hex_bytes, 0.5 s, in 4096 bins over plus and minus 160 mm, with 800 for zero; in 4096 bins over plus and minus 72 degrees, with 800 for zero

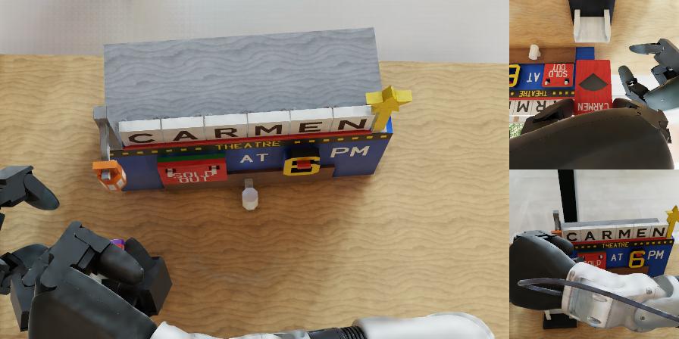R -124 636 132, -5 68 73, -100 -1 -6, 45, tips -28 52 126, -29 105 124, -58 39 54. L -193 730 177, 58 78 23, 20 -42 89, 33, tips 14 60 126, 14 97 125, 46 35 50. Camera 880, 0 95 31, 100 0 0

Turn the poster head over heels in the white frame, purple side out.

6676CF7AA6E1B898DFA0E80080080080080080080080080049E96B56E689750B91B03800800800800800800800800800
